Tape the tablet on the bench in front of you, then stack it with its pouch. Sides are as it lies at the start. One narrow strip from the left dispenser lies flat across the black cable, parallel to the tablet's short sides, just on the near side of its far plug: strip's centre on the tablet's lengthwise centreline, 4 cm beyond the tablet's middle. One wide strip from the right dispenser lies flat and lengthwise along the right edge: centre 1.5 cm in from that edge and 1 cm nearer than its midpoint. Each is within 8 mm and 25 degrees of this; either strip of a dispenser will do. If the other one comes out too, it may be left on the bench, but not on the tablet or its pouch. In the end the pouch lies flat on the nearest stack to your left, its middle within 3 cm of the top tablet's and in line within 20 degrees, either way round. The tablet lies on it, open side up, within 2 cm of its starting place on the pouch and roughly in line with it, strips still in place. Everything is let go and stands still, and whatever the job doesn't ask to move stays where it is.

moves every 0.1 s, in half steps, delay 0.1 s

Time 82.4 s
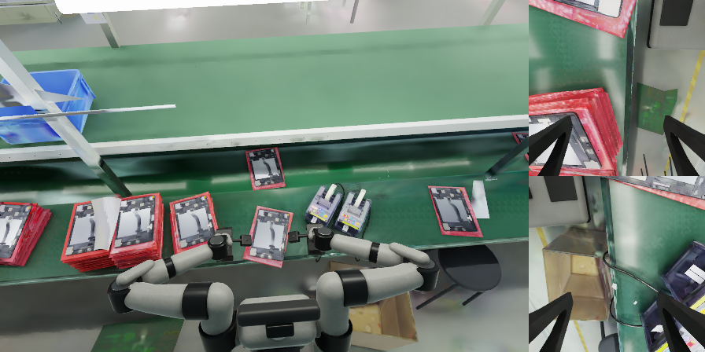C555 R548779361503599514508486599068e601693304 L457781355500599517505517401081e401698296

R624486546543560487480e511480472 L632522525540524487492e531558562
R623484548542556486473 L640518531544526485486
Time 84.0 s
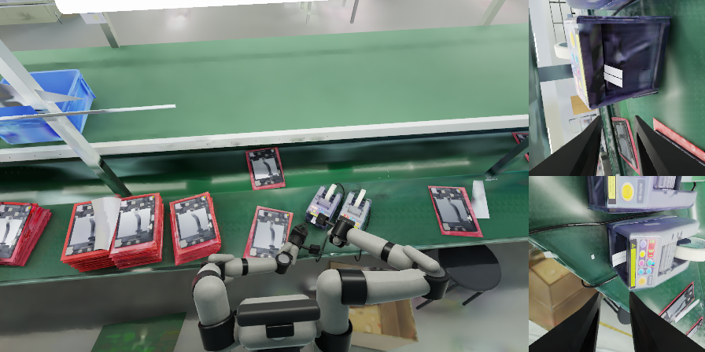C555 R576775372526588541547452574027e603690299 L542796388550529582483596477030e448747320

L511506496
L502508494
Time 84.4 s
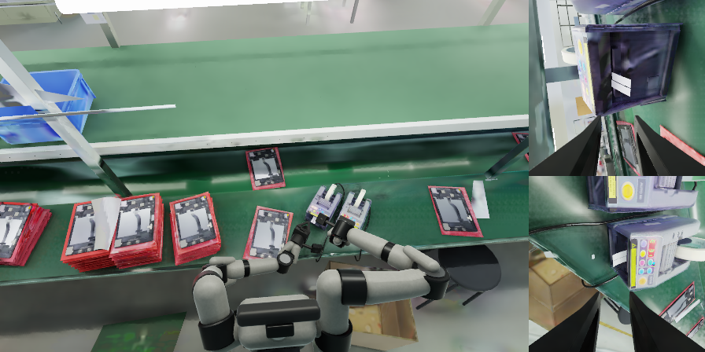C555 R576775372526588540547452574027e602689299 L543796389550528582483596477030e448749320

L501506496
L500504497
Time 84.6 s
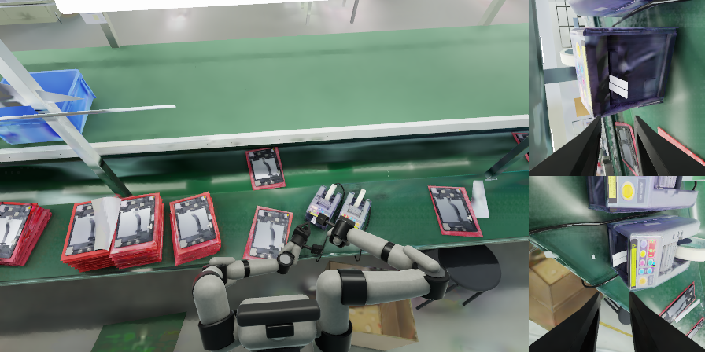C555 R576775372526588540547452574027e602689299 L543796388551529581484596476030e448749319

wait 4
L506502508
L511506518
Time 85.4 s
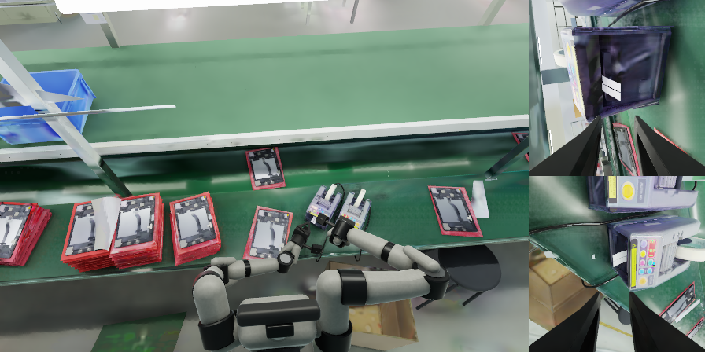C555 R576775372526588540547452574027e602689299 L544798390550530581483595476030e450750319

L525502529e528520492
L519506521
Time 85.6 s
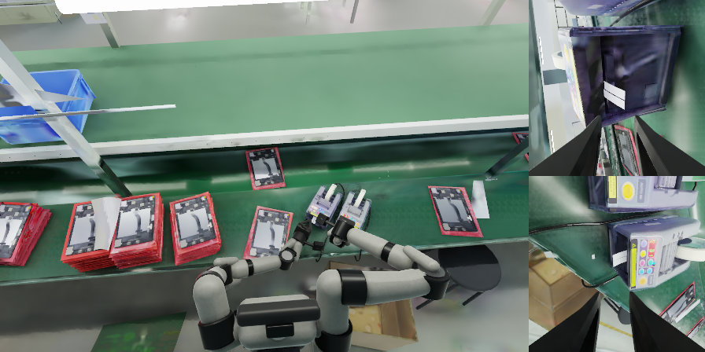C555 R576775372526588540547452574027e602689299 L546799394550529581483596476030e454752319

L512504510498500499469
L505496507500500497469
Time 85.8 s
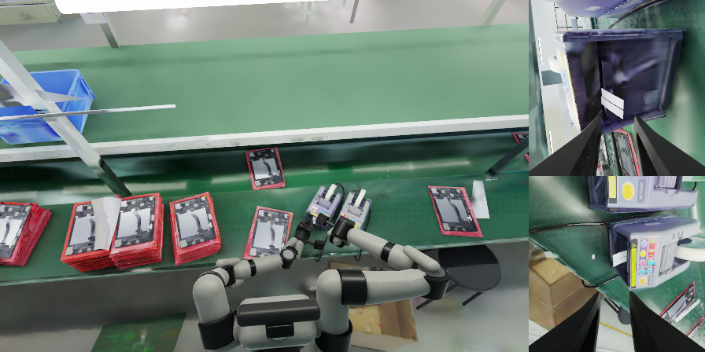C555 R576775372526588540547452574027e602689299 L547800395551530581483595476024e455752319

L503492503500500497483
L500494503
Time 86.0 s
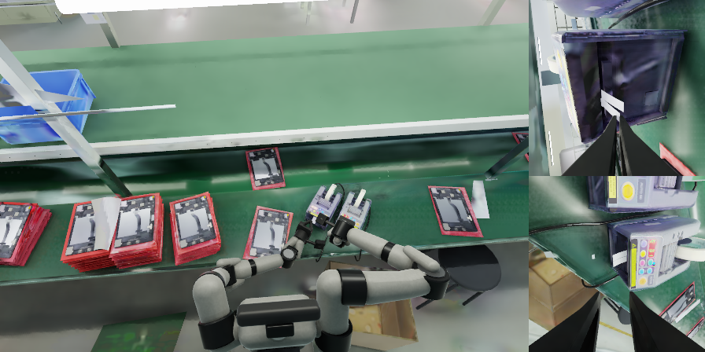C555 R576775372526588540547452574027e602689299 L548800395551530581483595476002e456752319

L499494504
L500494503
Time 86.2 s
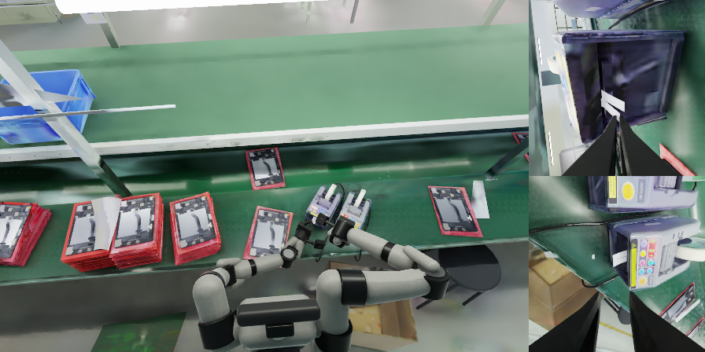C555 R576775372526588540547452574027e602689299 L548800395551530581483595476002e456752319

L492496493
L485496484
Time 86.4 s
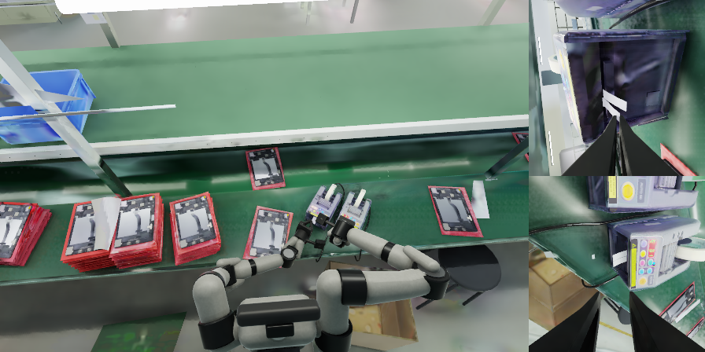C555 R576775372526588540547452574027e602689299 L548799395551529581484596476002e455753319

L472498471
L459506462e452510477
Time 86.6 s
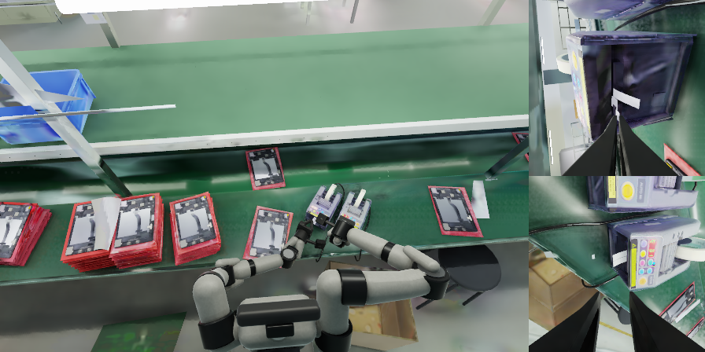C555 R576775372526588540547452574027e602689299 L547797393552528581486596476001e452753318

L454510468498510511500e438494486
L449512482497518519500
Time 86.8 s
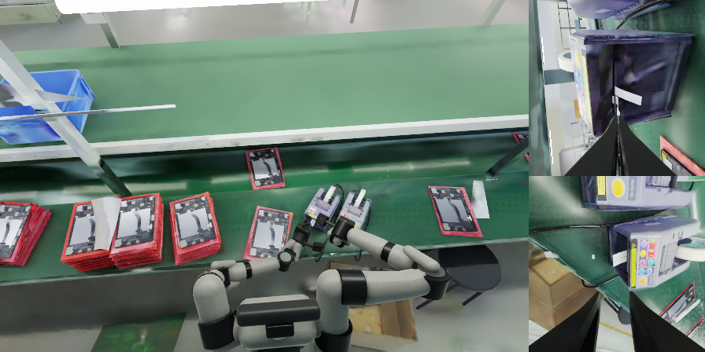C555 R576775372526588540547452574027e602689299 L544797390552529580485596475000e449753317

Re493492505 L438510499494538534500
Re493490505 L423496518493552547500
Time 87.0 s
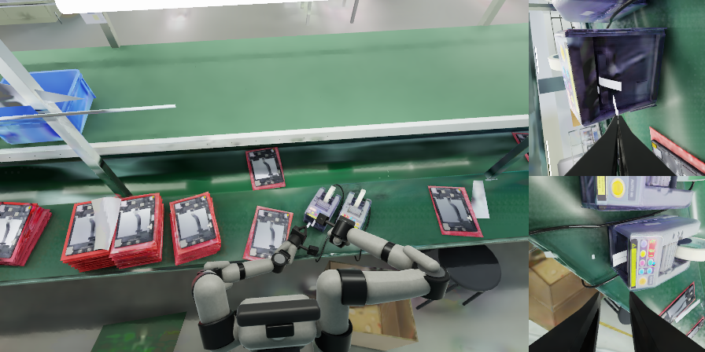C555 R577776372526588540547452574027e602689299 L540800387557535574476594474000e442749317

R498494506 L407492534494558556500
R493496505 L402494534493562557500
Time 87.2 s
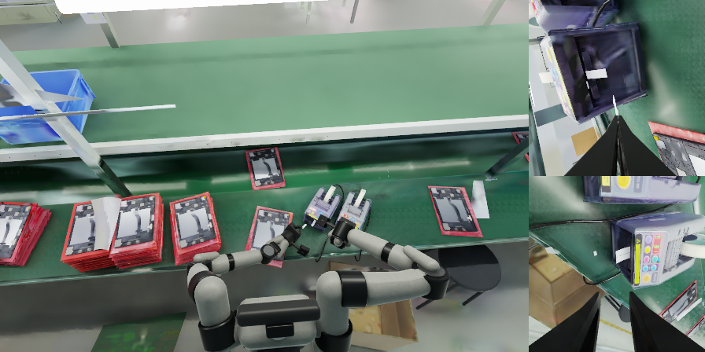C555 R577776371526588539547453574027e602688299 L534800388564547560456587479000e435739321

R500514500501500498500 L400504536491564559500
R505526504 L398510541493562557500
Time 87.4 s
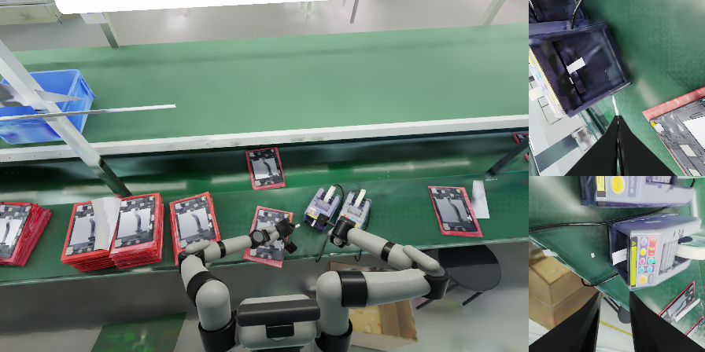C555 R577776373526587541547452574027e602688299 L525801389566562542436576488000e432727326

R514544515505498497500 L407510546494560556500
R521562518505496494500 L430508535494560550500
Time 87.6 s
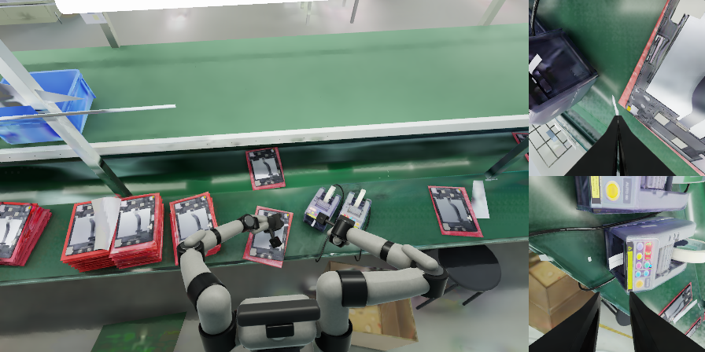C555 R577778375526586544546449572027e602691301 L509804394555580522417556504000e437717331

R521570518507496492500 L461514524495544533500
R517570517508496494500 L474524517497528519500
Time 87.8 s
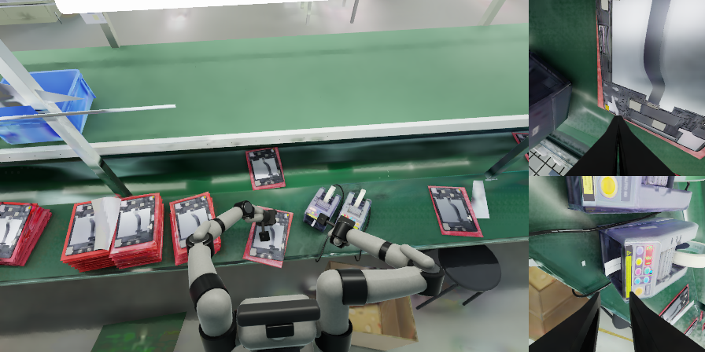C555 R580784378528584546544446571027e602695303 L503805397546588512412544518000e444715334

R512556513507496495500 L486528507499514507500
R512542508 L493532496
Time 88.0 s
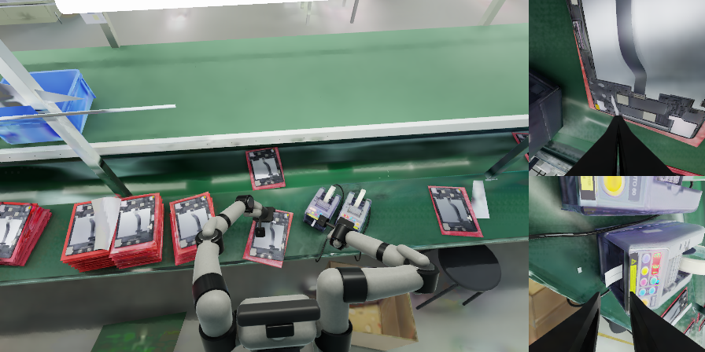C555 R581790379529582549543443571027e601698305 L500808400543590510411540523000e449715336

R506520505 L501520496
R504508501 L503506500
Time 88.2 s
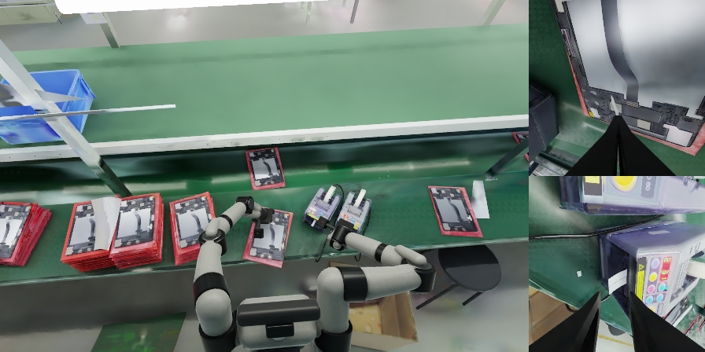C555 R581792380529582549542443571027e601700305 L500810399543590509412540523000e451716336

R501504498 L507496501
R503502500 L507496501
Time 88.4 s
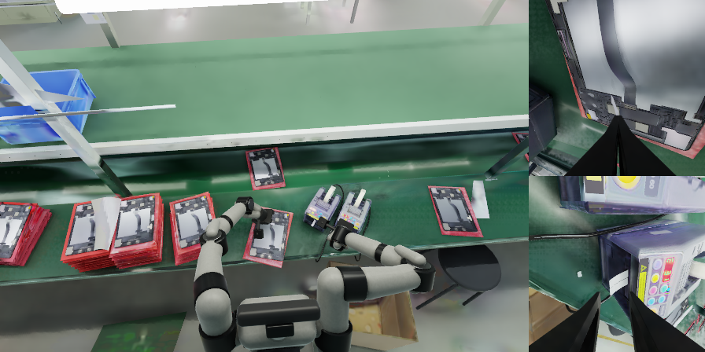C555 R582792380529582549542443571027e601700305 L500811399543590509412540523000e451717336

L504498501
L504498501
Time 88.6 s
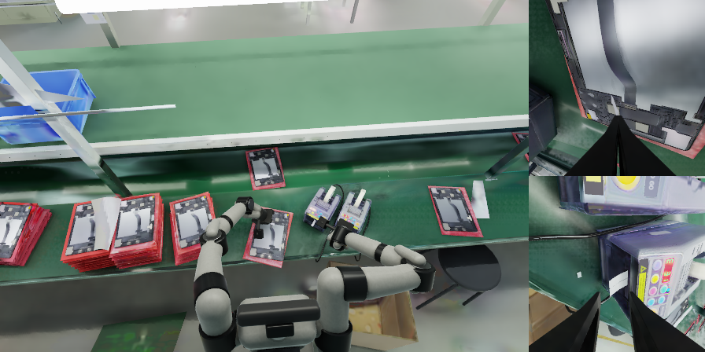C555 R582793380529582549542443571027e601700305 L500811399543590509412540523000e451717336

L504496501
L499498502
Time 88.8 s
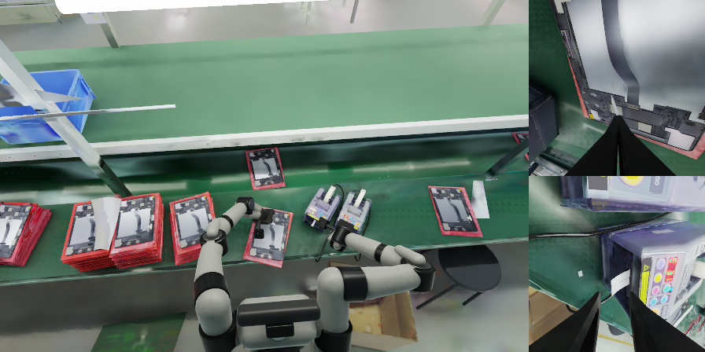C555 R582793379529583549542444571027e601700305 L501810398544589509412541523000e451717336

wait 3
R502508504 L497508500
R503516508501498498500 L496516499
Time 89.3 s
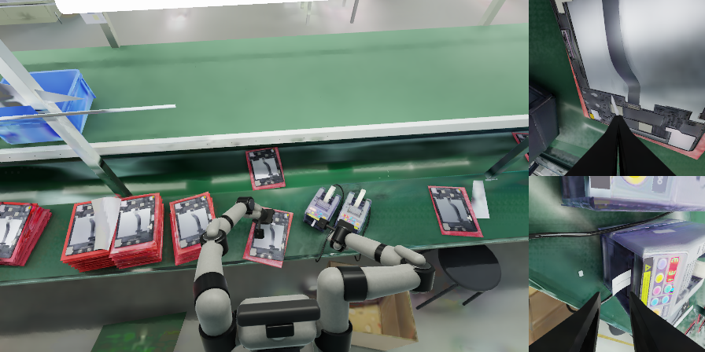C555 R582794380529582549542443571027e601701306 L501810399544589509412541524000e452717336

R504524514 L493526499
R504530517 L494534495
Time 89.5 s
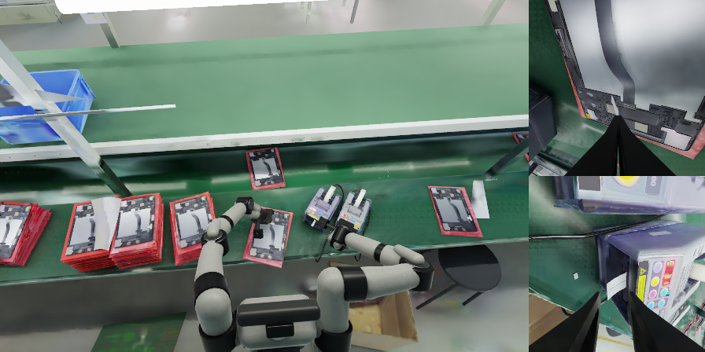C555 R583795382530581551540441570027e601702307 L499812399544589509412541524000e453718336

R505530512 L495532496
R504524511 L495530496
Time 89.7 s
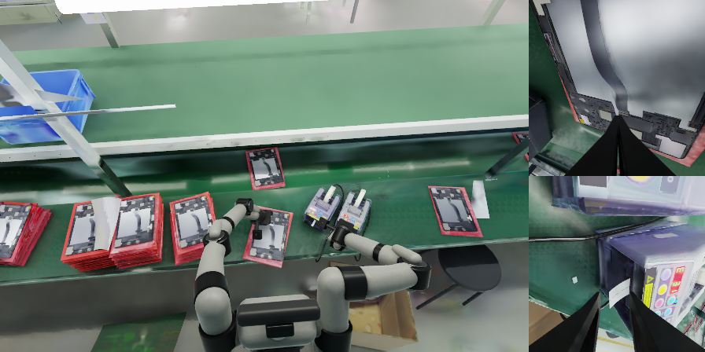C555 R584799382530582549540442571027e600704308 L498815399544590509412541523000e454720336

R501510508500498500473e507522495 L497524497e504526498
R499504502500498500473e508518491 L497520497e497528497
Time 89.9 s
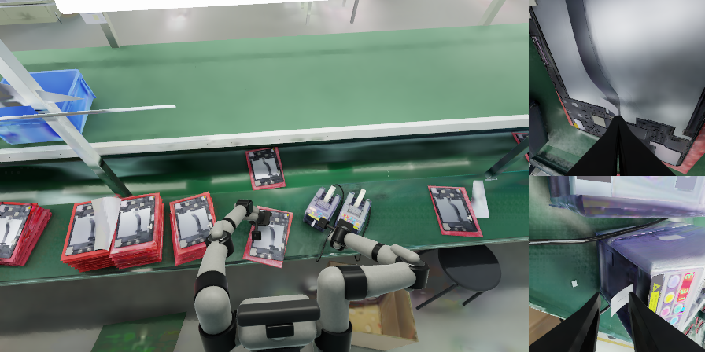C555 R584799384529581550540442571021e600705308 L498817399544589509412541523000e455721336

R498506487497500500486 L500514494
R508506488 L495514493
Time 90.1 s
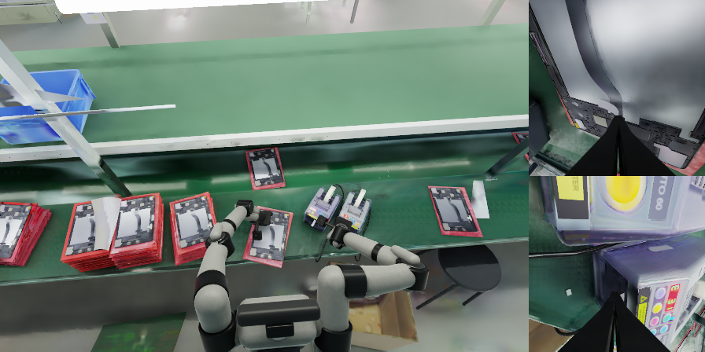C555 R582799386528581552540441570000e601707308 L499818400545589510412542524000e455723336

R505502494 L493506496497500500514
R504500495 L490500496497500500510e480514496
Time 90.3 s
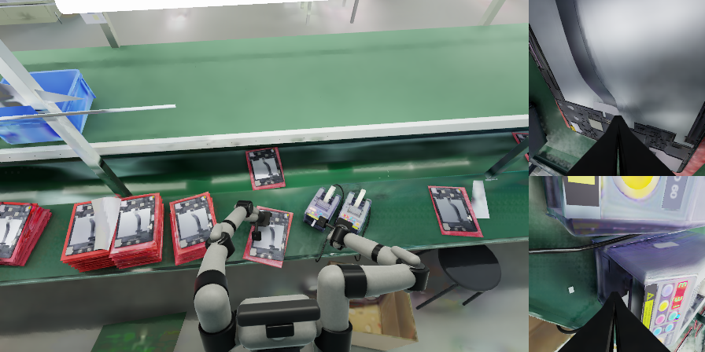C555 R583799385528581552540441570000e601707307 L497819400544589509412541524002e455724336

R493500486496502502500 L494498498497500500515e474516493
R483500474492500503500e508506488 L493500496499500502508
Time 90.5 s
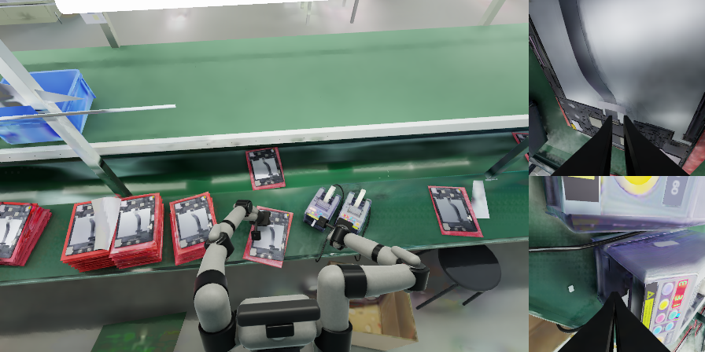C555 R583799385529581551540441571000e601707307 L498817400546588509413543524011e454724336

R469500465489500506500e509506487 L474498496499500504505
R469502457489500506500 L472486499
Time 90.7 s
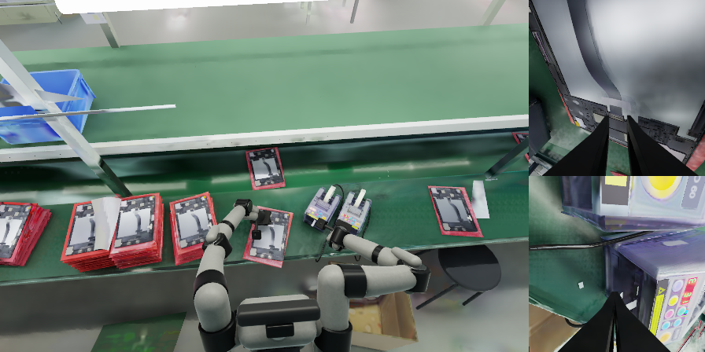C555 R580799381527583548541445573000e602707306 L498817400546588509413543524016e452725335

R452500469490496505500 L468468491493488505500
R435498483493492502500 L461454487489476504500
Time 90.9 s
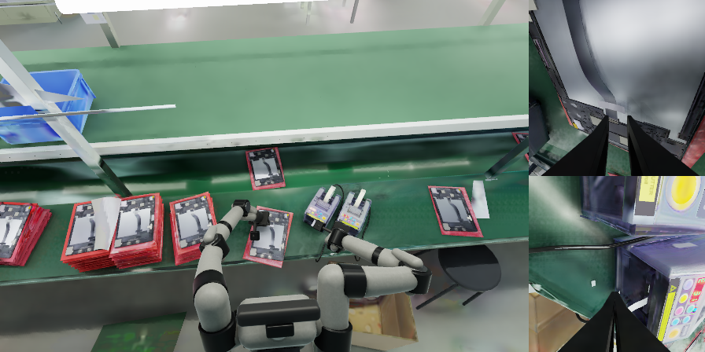C555 R577799377525586545541449575000e602708306 L496815398546588507412544519017e447724334

R396498495495486503500 L445450471479456506500
R419498502499488504500 L447474478482464508500
